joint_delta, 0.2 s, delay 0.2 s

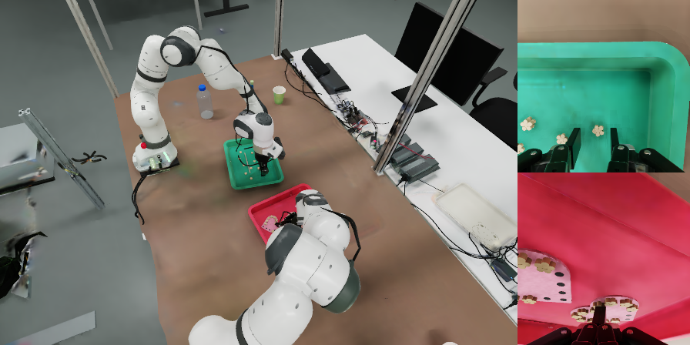R joints 11 39 26 -118 48 139 44, 370 -85 23, -42 57 -70, -80 -60 -1, 0. L joints -8 26 -28 -130 27 150 -46, 425 213 27, 0 1 -100, -18 -98 -1, 33. Camera 48 -609 1196, 24 56 -79, 92 -40 0

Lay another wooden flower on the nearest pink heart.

R502506498502498503499501 L491518512508510512495499
